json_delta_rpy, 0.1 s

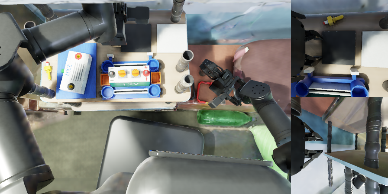R 458 -200 -82, 64 77 0, 0 0 100, 32. L 523 186 9, 0 -3 -100, -100 -5 0, 61. Camera 168 55 730, 16 1 -99, 5 -100 0

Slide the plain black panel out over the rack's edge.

{"right": {"grip": 0.30}, "left": {"position": {"x": -0.2, "y": -8.7, "z": -0.2}, "grip": 0.57}}
